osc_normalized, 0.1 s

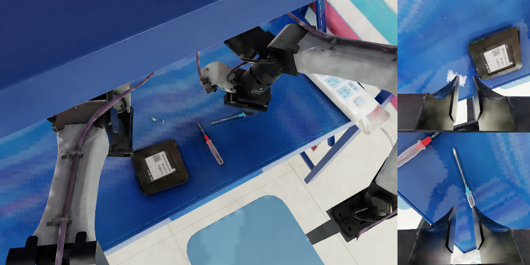R 331 -157 69, 17 30 -94, 88 -48 1, 28. L 352 156 106, 29 -16 -94, -49 -87 0, 23. Camera 14 144 841, 37 -20 -91, -47 -88 0

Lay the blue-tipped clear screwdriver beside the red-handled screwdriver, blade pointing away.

[0.019, -0.030, -0.005, 0.005, -0.004, 0.079, 0.33, 0.000, 0.000, 0.000, 0.000, 0.000, 0.000, 0.45]
